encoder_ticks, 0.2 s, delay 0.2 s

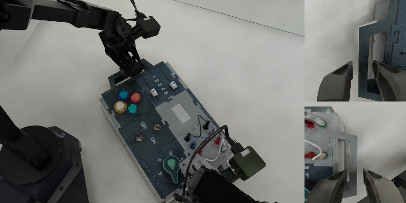R joints 71 2 47 -19 44 114, 128 -67 94, 19 -9 -98, -47 -88 -2, 30. L joints -2 6 40 -5 37 29, 321 266 95, 11 -5 -99, -49 -87 -1, 30. Camera -16 0 752, 38 21 -90, 48 -88 0
2855,2074,2585,1834,2552,3342,30,2027,2112,2503,1988,2466,2379,30

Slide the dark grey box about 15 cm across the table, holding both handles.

2847,2098,2592,1826,2524,3355,29,2025,2144,2506,1990,2440,2376,25
